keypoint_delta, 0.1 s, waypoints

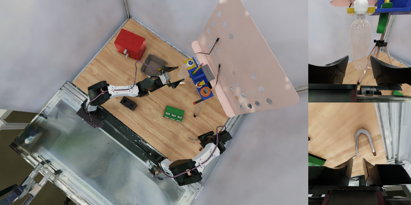R 335 1031 -104, 11 99 5, 40 0 -92, 31. L 156 811 296, 87 -27 41, 43 2 -90, 74. Camera 1087, 1 99 15, 100 -1 0

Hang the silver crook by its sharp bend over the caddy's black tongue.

R501514500502499497499500506 L500501501498497502502499494
